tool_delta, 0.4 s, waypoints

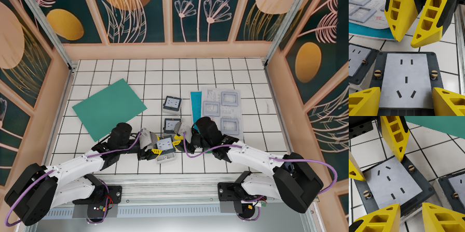R 4 822 337, -82 53 23, 29 5 95, 21. L -73 829 319, 86 46 22, 25 -1 -97, 50. Camera 933, 0 87 49, 100 0 0

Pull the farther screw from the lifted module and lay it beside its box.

R528503496499510495499 L500500500500500500494
